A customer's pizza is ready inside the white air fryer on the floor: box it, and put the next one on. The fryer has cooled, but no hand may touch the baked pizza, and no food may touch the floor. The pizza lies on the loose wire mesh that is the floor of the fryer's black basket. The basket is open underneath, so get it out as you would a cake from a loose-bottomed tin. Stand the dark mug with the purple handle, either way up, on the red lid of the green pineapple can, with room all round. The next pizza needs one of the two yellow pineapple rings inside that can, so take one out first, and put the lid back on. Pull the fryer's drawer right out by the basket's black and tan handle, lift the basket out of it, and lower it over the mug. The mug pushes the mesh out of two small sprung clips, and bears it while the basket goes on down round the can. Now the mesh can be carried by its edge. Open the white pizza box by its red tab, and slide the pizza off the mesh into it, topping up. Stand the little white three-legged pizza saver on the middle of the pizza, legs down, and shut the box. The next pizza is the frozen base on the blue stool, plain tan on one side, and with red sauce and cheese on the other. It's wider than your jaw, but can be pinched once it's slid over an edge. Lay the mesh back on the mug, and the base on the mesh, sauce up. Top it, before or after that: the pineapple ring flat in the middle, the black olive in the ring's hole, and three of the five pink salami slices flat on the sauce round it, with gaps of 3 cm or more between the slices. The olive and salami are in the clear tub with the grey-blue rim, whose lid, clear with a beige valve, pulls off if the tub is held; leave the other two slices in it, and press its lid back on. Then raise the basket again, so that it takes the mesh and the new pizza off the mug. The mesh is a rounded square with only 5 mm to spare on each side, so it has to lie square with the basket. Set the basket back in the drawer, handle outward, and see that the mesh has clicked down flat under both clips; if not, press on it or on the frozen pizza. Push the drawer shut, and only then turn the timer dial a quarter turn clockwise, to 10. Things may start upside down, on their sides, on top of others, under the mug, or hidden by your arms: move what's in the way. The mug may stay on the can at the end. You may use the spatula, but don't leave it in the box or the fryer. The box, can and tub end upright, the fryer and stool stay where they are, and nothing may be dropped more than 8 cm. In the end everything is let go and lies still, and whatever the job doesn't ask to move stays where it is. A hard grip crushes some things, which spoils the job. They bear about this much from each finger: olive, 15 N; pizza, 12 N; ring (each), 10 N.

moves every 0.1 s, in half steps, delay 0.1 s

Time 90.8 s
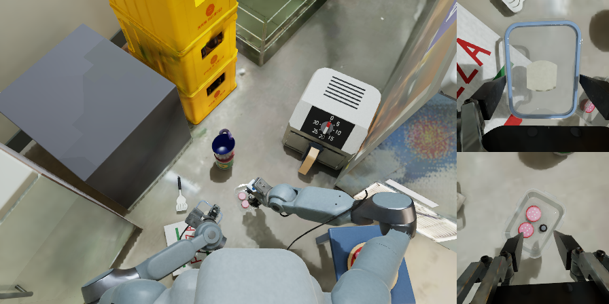C568 R517838337474593524564498577043e609716292 L471842317492591541555469578091e404750237

R492512508
R494512508
R489510505500498500500
R490512503e480494518
R490512503e479492521
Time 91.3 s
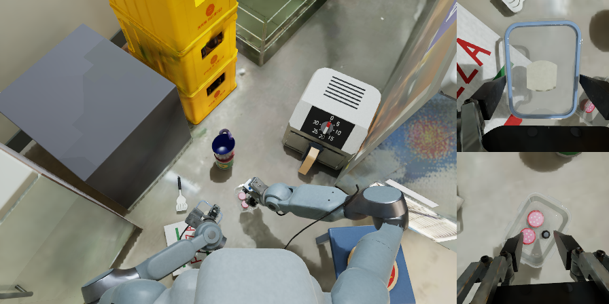C568 R514841338474593524563498578043e604715296 L471842317492591541555469578091e404750237

R495506505
R499502504
hold
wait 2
R491528511500484500500
R482554518500470500500
